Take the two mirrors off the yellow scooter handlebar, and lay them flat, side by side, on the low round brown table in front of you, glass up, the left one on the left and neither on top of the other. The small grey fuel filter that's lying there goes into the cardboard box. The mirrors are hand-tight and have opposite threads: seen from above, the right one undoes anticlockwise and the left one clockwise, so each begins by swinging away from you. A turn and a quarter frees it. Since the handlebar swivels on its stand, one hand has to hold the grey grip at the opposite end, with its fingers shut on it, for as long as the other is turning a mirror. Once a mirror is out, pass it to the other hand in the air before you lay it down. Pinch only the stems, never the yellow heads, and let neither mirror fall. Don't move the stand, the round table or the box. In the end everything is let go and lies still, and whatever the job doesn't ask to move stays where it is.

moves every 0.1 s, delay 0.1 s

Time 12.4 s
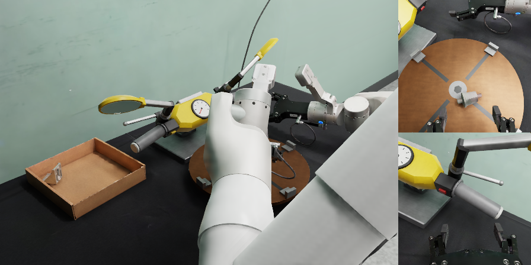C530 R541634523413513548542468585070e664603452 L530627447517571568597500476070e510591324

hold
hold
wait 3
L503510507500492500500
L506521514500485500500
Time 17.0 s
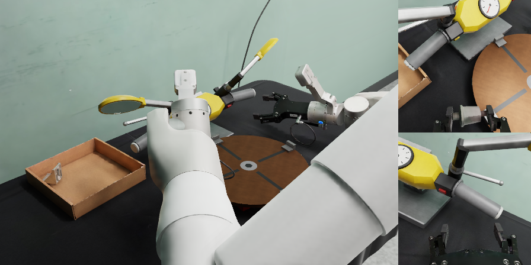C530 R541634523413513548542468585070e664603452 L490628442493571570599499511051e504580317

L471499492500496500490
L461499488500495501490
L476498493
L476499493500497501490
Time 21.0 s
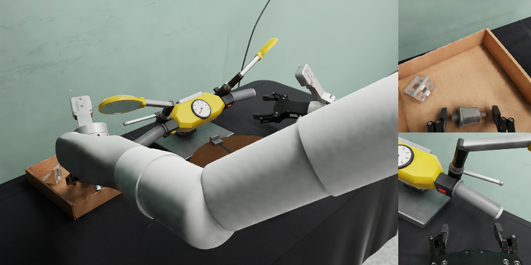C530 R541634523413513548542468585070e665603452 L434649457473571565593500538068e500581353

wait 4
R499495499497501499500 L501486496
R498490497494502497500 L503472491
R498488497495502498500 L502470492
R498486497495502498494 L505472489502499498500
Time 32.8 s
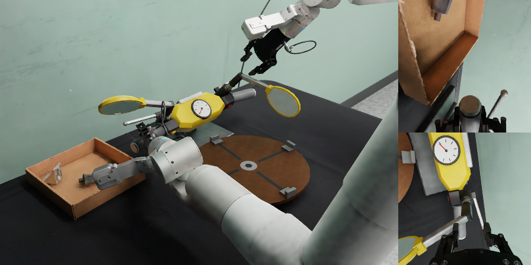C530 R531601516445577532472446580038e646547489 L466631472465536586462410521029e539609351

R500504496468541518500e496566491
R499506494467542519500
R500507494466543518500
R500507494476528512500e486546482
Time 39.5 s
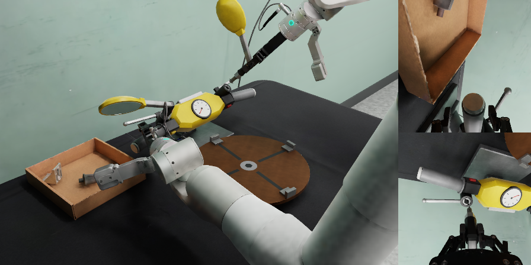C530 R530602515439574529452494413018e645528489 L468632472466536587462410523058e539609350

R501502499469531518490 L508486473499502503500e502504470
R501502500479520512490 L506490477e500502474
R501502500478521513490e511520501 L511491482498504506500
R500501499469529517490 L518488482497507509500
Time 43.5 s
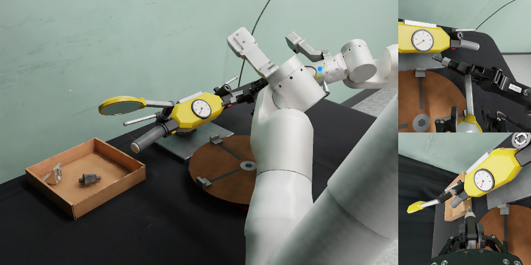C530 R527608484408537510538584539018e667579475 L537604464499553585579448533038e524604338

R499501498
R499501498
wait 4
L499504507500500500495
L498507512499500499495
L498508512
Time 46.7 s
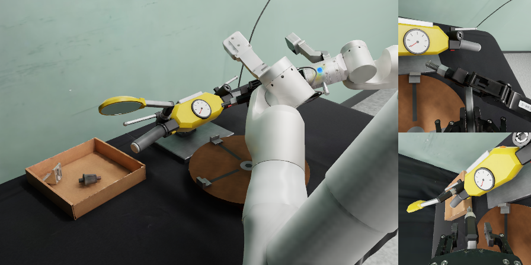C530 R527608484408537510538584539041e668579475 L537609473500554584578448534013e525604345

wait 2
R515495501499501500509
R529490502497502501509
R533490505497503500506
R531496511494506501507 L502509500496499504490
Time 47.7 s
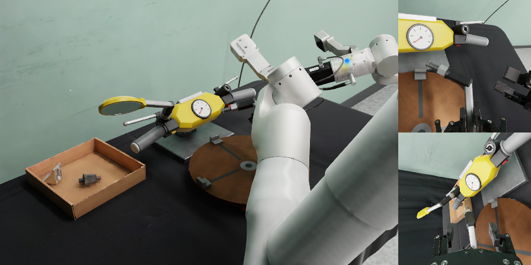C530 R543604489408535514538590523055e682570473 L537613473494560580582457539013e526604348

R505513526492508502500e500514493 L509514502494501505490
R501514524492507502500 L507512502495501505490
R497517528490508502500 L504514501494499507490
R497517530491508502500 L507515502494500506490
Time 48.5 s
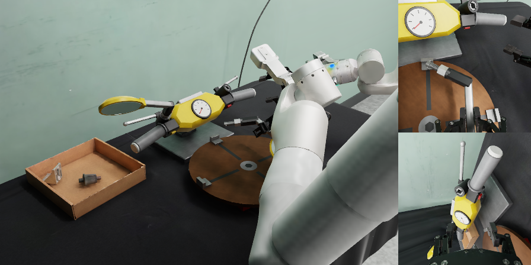C530 R542617513410535526533594488055e675585468 L540626473480572567587481546013e530605358

R495517532490509503500 L506516501493500506490e515503511
R495514530491508503500e477526487 L507516500494500505490
R491513528492508502500e472529485 L506517500495500505490
R488515524491508503500 L504516500495500505490
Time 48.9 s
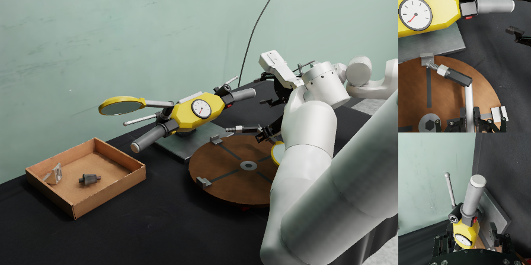C530 R540622523412536531528592474055e668591465 L541631473474575561588491548013e534605361

R488513520493506502500 L503515500495500504490
R493504513497503501500e480514491 L502508501498500503490
R492503509498502501500e479515488 L502506501
R490506507497503502500 L502507501499500501490
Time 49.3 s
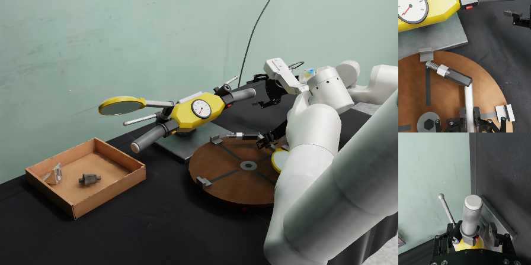C530 R536626529413536534524591466055e659598462 L541635473470576558588498548013e535605363

R490508507498502500500 L502509500e508503500
R491503507 L502507500e508503499
R492502506499501500500e480510489 L503507499499500500490
R494502504e480512486 L501505499
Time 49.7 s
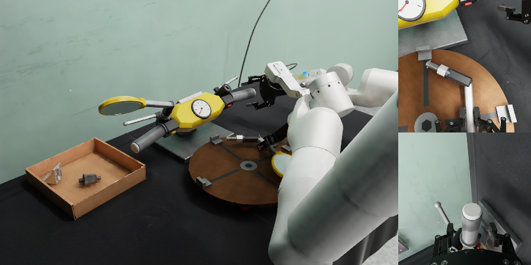C530 R532629532414537535524590463055e652601460 L541638473469576557588499548013e537606363

R494503503 L502504500
R496505503 L503505500
R494503504 L503506500
R495501503e488504494 L502505499
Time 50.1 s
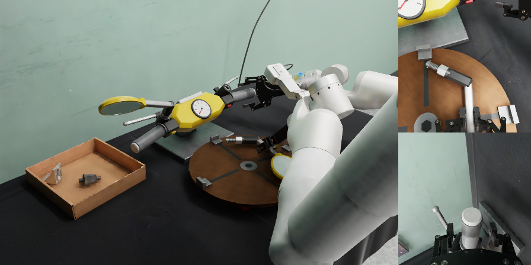C530 R530630533414537535522590461055e647603457 L541639473469576557587500549013e537606363

R497500501500500500460e491504494 L502504499499501500519
R499500501499501501460 L502504499499501500519e505502499
R501502501500501500460 L502503499499500500515e506502499
R501501501500501500472 L502503499
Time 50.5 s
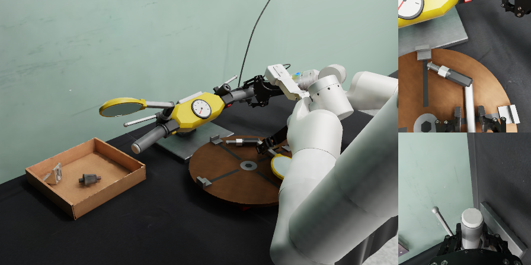C530 R529630533414536535522590462029e644604456 L541639474469576557588500548029e537606363

R501501501500500500472 L502503499
R501501501500500500472 L502502499
L502501499
hold
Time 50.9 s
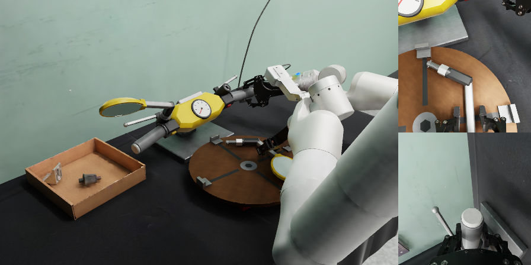C530 R529630533414536535522590462029e644604456 L542640473469577556588500548030e538606363

hold
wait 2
L500481499506500503505
L501461497511500506505
L495456495511503505506
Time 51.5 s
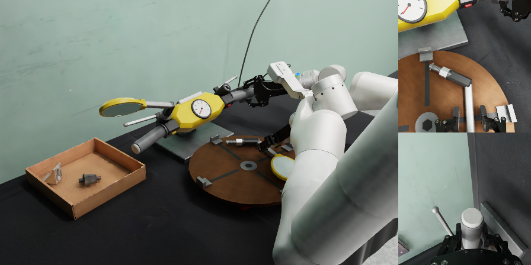C530 R529630533414536535522590462029e644604456 L542632473465571562587500549034e537607361

L488459495509505504500
L470464496507508503500e479497482
L461468497505511502500e469491480
L455477495502509501500
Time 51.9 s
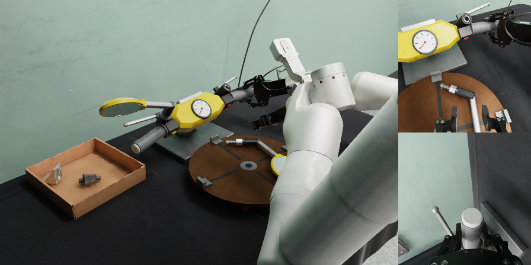C530 R529630533414536535522590462029e644604456 L536619472471564571592499538037e530605355

L458480497501508502500
L460481497501508502500
L474488498501505501500e469479490
L473488498501502501500e471478491
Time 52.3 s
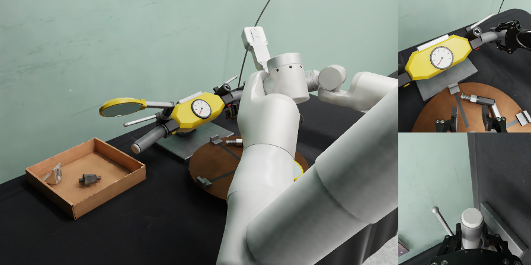C530 R529630533414536535522590462029e644604456 L521612470480562576596499527037e515598348

L471487498500504500500
L464485497500503500500
L463484497498498498500
L463484497497493496500e484483503
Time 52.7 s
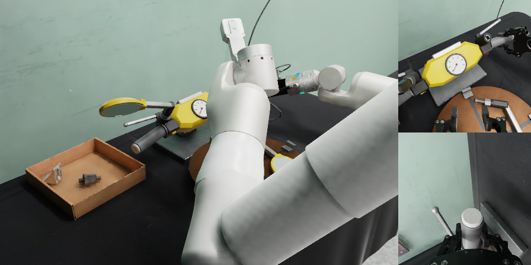C530 R529630533414536535522590462029e644604456 L510608469484564575597497523037e507590346

L473486500499494497500e485483503
L472486499498490497500
L471488497496486494500
L480487501498490495500e493489510
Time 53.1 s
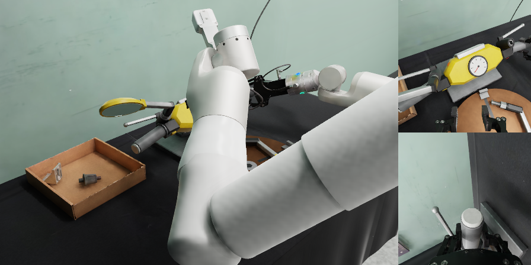C530 R529630533414536535522590462029e644604456 L500604468479568570594493535037e503586348

L483490502498491496500e489484508
L479492499497490496500
L479492500498490496500
L487493502499493497500
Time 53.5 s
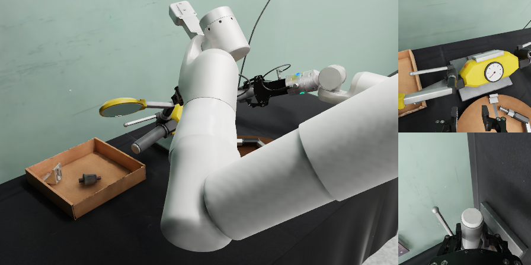C530 R529630533414536535522590462029e644604456 L491601467474573563586488550037e501582353

L491496503499494497500e490484505
L491498504499493497500e489481505
L487499502498494499500
L491500502498495498500
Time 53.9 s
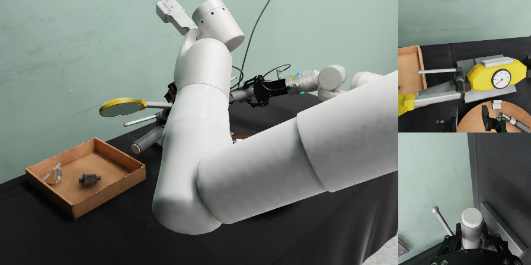C530 R529630533414536535522590462029e644604456 L488600468472575560581485556037e499578355

L494500502499496498500
L496501503499496498500e494487503
L497503504499496498500e492485503
L494502503499497500500
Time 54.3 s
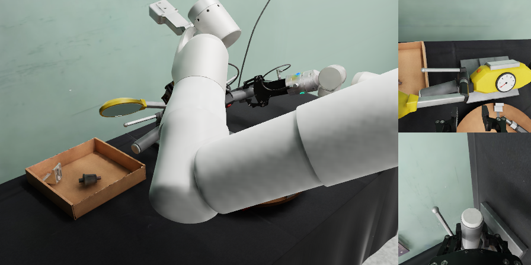C530 R529630533414536535522590462029e644604456 L486602469471577556577484562037e498576357

L497501502507480486500
L499500501514462473500
L502501500517457469500e508512502
L504501501517458469500e506509501
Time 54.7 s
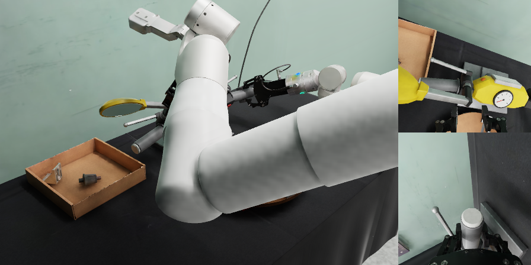C530 R529630533414536535522590462029e644604456 L485602470469578555542459581037e500578359

L500500499516458470500
L502500500517458469500
L502500500510477482500
L503500501503495495500
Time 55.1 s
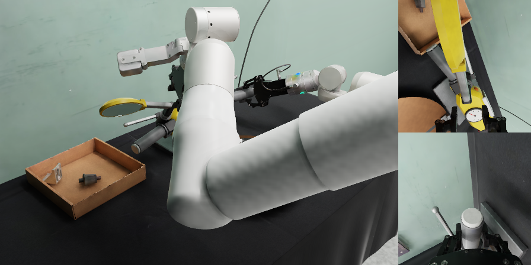C530 R529630533414536535522590462029e644604456 L485602470469578555473437573037e503582360

hold
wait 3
L495509505501498499500
L490519510502497498500
L490524510501498498500
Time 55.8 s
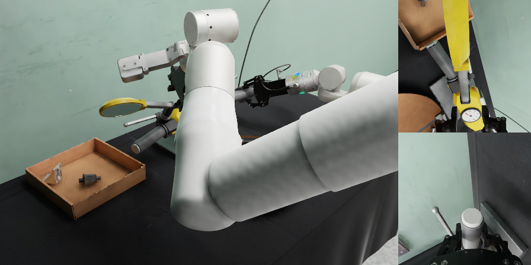C530 R529630533414536535522590462029e644604456 L484604471469577556469436570037e504583361

L492521510e499498503
L495515509e497495504
L494510505
L497505503499499500462
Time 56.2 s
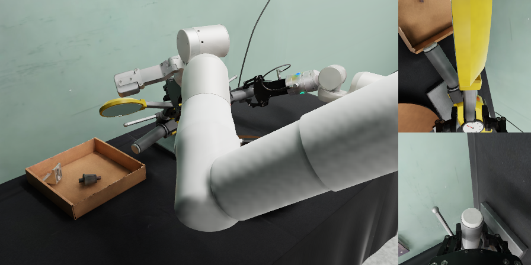C530 R529630533414536535522590462029e644604456 L481612475470577557467436569037e504583362

L500502501499500500462
L500500500500500500475
L500500499500500500482
L500500499500500500482
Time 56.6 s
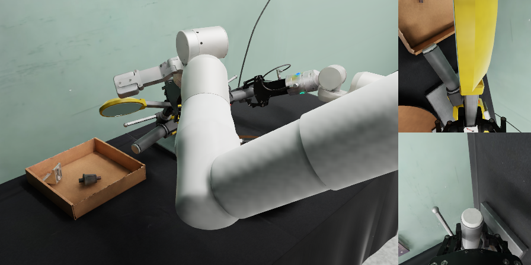C530 R529630533414536535522590462029e644604456 L481612476470577556467436569018e504582362

L500500499500500500482
L500500499495513509490
L500500499490525518490
L500500499488529522490
L500500499488529522490
L499500499488529521490
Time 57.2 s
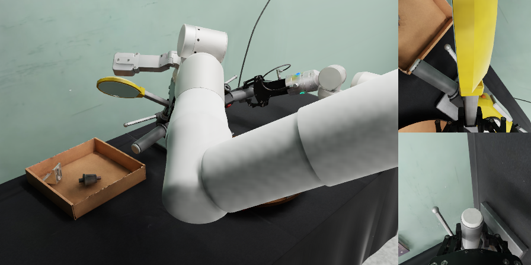C530 R529630533414536535522590462029e644604456 L481612476470577557508443582018e500578361

L499500499488529521490
L499499500489528522490
L500500499489529522490
L499500499488529522490e489477499
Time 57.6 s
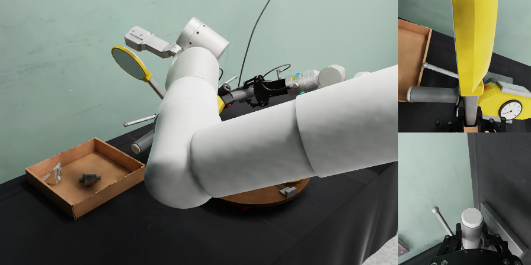C530 R529630533414536535522590462029e644604456 L481612476470577556557467575018e496571360

L499499500488529521490e491477501
L499499500488529521490
L500500499489529521490
L500500499489529521490
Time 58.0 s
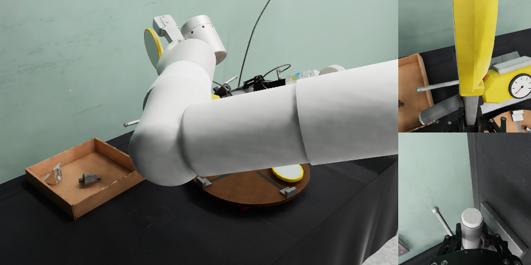C530 R529630533414536535522590462029e644604456 L481612476470577556591506540018e493561360

L500500499488528521490
L500500499488528521490
L500500499488529521490
L500500499488529521490
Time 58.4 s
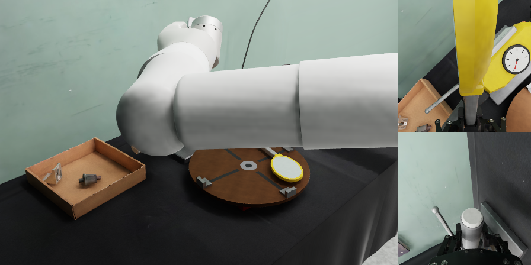C530 R529630533414536535522590462029e644604456 L481612476470577556592539496018e491550361

L500500499488529522490
L500500499488529522490
L500500499488530522490
L500500499488529522490
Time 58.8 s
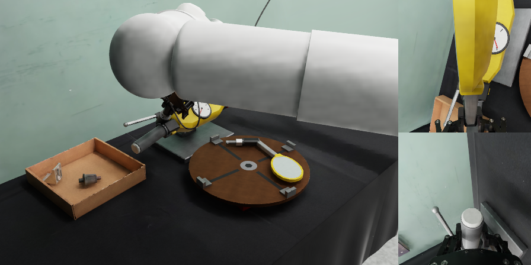C530 R529630533414536535522590462029e644604456 L481612476470577556570558458018e491537363

L500500499488529522490
L500500499487532523490
L500500499486534525490
L500500499485537528490
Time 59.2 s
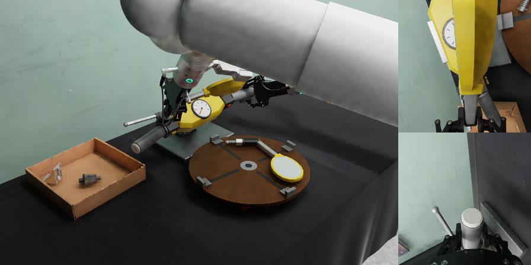C530 R529630533414536535522590462029e644604456 L481611476470577556522563426018e494525367

L500500499484539529490e508486507
L500500499483541530490e505491505
L501500499483541530490
L501501499483541531490
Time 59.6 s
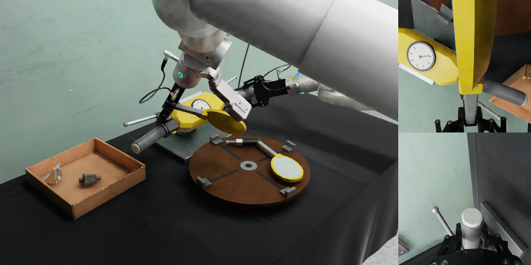C530 R529630533414536535522590462029e644604456 L481611476470577556443533425018e498517371

L500501499483542531490e508490507
L500501499490524518521e500500500
L500501499498504503521
L500501499500500500517
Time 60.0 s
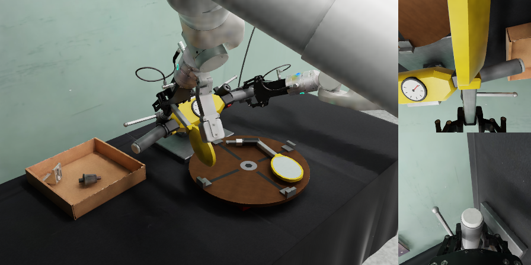C530 R529630533414536535522590462029e644604456 L481611476469577556414504448027e501513373

hold
hold
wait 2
L506482487502495497500
L514463474503491493500
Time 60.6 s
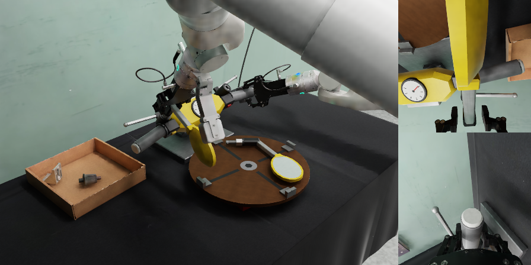C530 R529630533414536535522590462029e644604456 L482611474469577556415504447037e500514372

L511469483510476482500e481506461
L503486497517462473500e476532472
L503502499518457467500
L503503499517458467500
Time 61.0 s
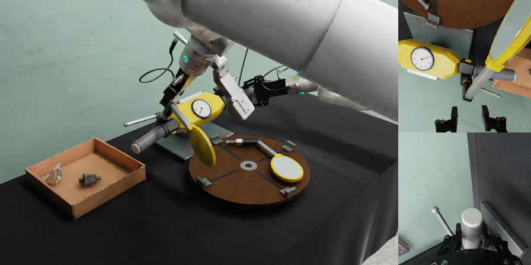C530 R529630533414536535522590462029e644604456 L484602469469577556458542419037e493519360

L502501500517458468500
L502502500517458468500
L503502500517458468500
L502502500516458468500
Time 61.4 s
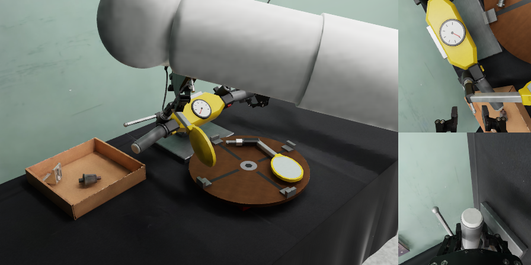C530 R529630533414536535522590462029e644604456 L484602469469577556526564427037e490531356

L503502500517458467500
L502503500517457467500e505575497
L502505499517457467500
L505506500517458466500
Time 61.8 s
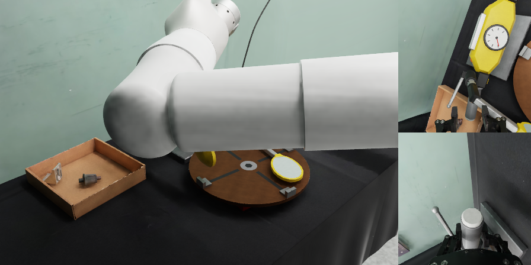C530 R529630533414536535522590462029e644604456 L484602469469577556587547484037e490555355

L502503499518452464500e522559507
L500504497520445459500e525559507
L500507493514456466500e521546505
L499511488506469475500e515531503
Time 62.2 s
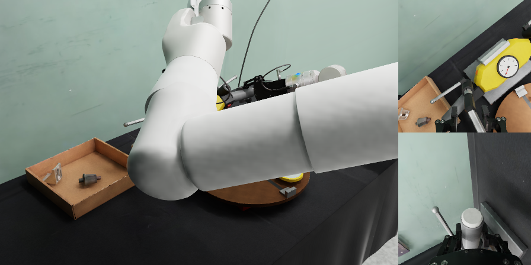C530 R529630533414536535522590462029e644604456 L485599471469574560594515530037e494568356

L500511489501483486500e509517501
L501504498500496496500
hold
hold
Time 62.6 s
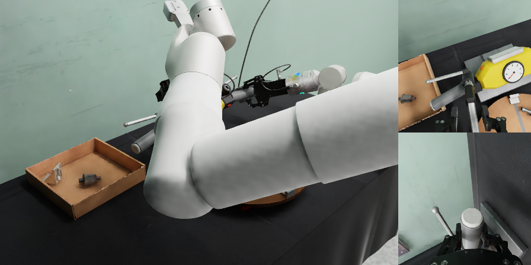C530 R529630533414536535522590462029e644604456 L485603468469577556590504544037e497574357

L502499501
L502499501
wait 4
L498507506502494496500
L495515512504488493500
L495522513502491494500
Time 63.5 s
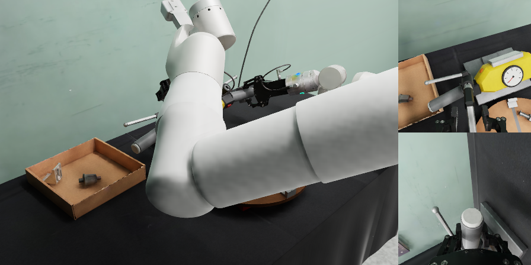C530 R529630533414536535522590462029e644604456 L484604471469577556586498551037e497574358

L494523512501495497500e501498507
L495518509e498494504
L493512505
L495506503499500501462
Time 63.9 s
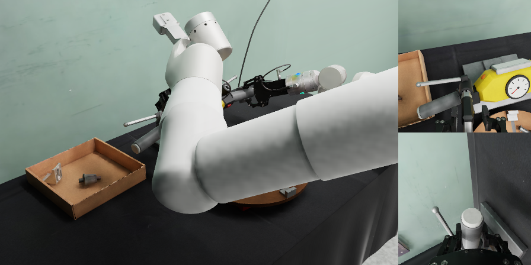C530 R529630533414536535522590462029e644604456 L482611475469577556584495554037e499575361

L499503501499500500462
L500501500500500500475
L500501500500500500482
L500501500500500500482
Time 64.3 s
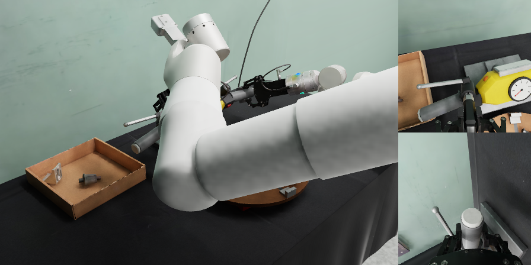C530 R529630533414536535522590462029e644604456 L482611476469577555584495555018e498573361

L500501500500500500482
L500501499495513509490
L500501499490525518490
L500501499488529521490
L500501499487529521490
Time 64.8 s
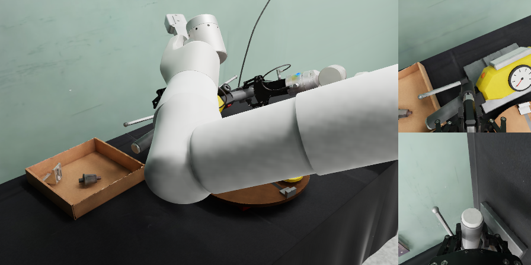C530 R529630533414536535522590462029e644604456 L482611476469577556593514533018e496569361

L500501499487529521490e484450502
L500501498488529521490e487445503
L500500498488529522490
L500501498487529522490
